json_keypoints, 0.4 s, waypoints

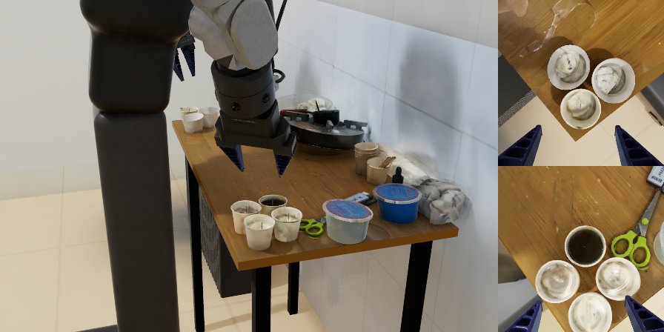R 143 -284 136, 28 43 -86, 82 -57 -2, 68. L 138 401 147, 26 -22 -94, -64 -77 0, 62. Camera -120 -1130 512, 25 89 -39, 96 -28 0
{"right": {"points": [110.1, -335.8, 239.7, 107.3, -259.3, 137.4, 179.3, -309.5, 135.6]}, "left": {"points": [105.9, 427.4, 259.3, 111.4, 369.8, 146.4, 163.9, 432.8, 146.6]}}

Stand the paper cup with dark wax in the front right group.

{"right": {"points": [104.3, -349.1, 251.9, 101.5, -275.3, 147.5, 174.2, -325.7, 147.4]}, "left": {"points": [106.0, 427.6, 259.2, 111.6, 370.3, 146.3, 163.8, 432.7, 146.6]}}
